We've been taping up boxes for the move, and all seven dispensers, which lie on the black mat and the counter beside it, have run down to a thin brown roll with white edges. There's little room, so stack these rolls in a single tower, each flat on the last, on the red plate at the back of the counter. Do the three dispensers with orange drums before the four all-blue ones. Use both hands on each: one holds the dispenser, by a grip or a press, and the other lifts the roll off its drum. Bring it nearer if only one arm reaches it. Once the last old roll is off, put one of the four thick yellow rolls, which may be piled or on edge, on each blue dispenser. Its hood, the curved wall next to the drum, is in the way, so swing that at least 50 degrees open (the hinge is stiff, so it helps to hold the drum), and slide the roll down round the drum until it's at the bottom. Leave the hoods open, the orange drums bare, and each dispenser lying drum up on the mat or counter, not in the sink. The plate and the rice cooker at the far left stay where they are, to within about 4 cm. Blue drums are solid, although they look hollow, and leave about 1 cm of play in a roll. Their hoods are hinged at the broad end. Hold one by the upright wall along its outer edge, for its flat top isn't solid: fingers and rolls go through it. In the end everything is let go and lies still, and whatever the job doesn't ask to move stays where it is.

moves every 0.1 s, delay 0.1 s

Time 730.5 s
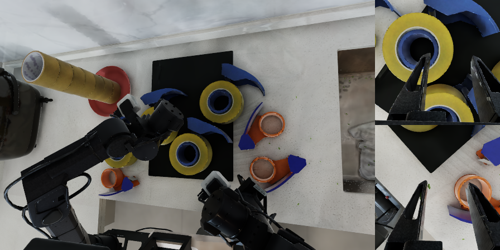C569 R477642232465587534570500572043 L422643277468582547582500557042

done
